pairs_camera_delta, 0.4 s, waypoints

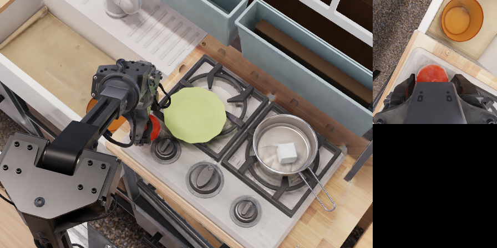R -62 -3 888, 1 39 92, 16 -91 38, 55. Camera 848, 0 -40 -92

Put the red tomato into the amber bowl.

position x=+0 y=+4 z=+2 rotation rx=-0.7 ry=+0.0 rz=+0.3 grip=-19
